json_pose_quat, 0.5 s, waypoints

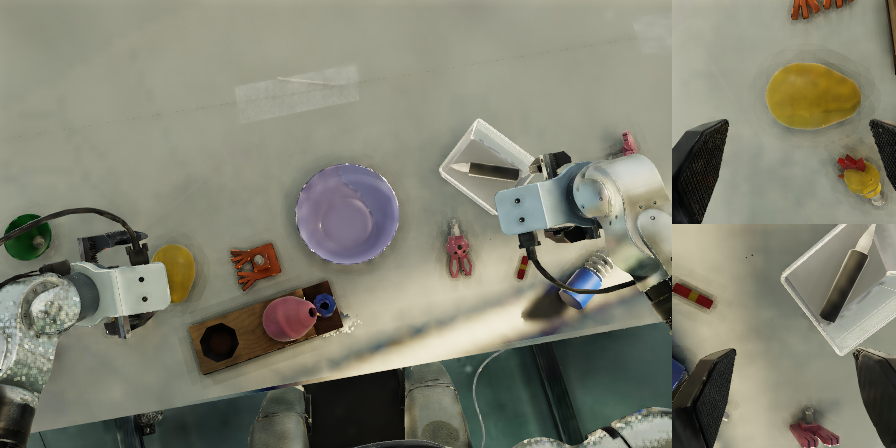R 293 -260 93, 21 8 -97, 97 9 22, 67. L 280 219 89, 28 -38 -88, -95 2 -31, 77. Camera 146 16 822, 21 -3 -98, -16 -99 0
{"right": {"position": [0.293, -0.260, 0.093], "rotation": [0.051, 0.668, 0.735, 0.102], "gripper": 0.067}, "left": {"position": [0.280, 0.219, 0.089], "rotation": [0.026, 0.657, -0.713, 0.243], "gripper": 0.077}}

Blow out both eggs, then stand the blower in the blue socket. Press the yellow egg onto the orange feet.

{"right": {"position": [0.221, -0.294, 0.083], "rotation": [0.014, 0.521, 0.853, 0.030], "gripper": 0.068}, "left": {"position": [0.278, 0.219, 0.088], "rotation": [-0.090, 0.245, -0.940, 0.220], "gripper": 0.078}}
